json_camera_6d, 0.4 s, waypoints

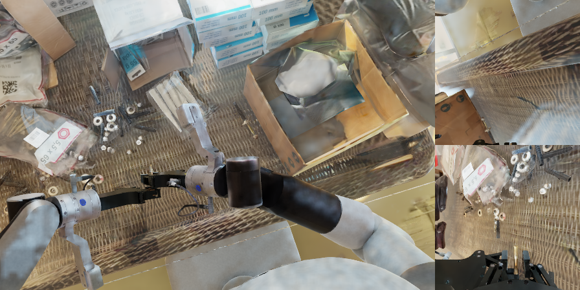R -142 70 835, -74 2 68, 67 -9 73, 21. L -142 99 833, 68 -10 73, -73 2 68, 2. Camera 932, 0 -23 -97
{"right": {"position": [-0.142, 0.070, 0.835], "rotation": [-0.074, -0.996, -0.053, 0.674, -0.089, 0.733], "gripper": 0.021}, "left": {"position": [-0.142, 0.099, 0.833], "rotation": [0.078, 0.995, 0.058, -0.731, 0.018, 0.682], "gripper": 0.002}}

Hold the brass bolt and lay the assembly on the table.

{"right": {"position": [-0.142, 0.069, 0.835], "rotation": [-0.074, -0.996, -0.053, 0.675, -0.089, 0.733], "gripper": 0.000}, "left": {"position": [-0.141, 0.099, 0.832], "rotation": [0.078, 0.995, 0.056, -0.731, 0.018, 0.682], "gripper": 0.000}}
